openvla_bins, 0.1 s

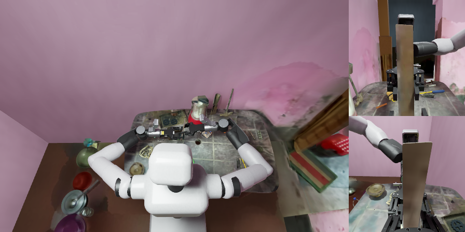R 57 90 1167, -97 13 18, -1 -84 54, 30. L 42 115 1201, 100 1 1, 0 84 -54, 52. Camera 1294, -2 -54 -84

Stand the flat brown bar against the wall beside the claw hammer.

127 127 127 128 127 128 0 127 128 129 128 126 129 190
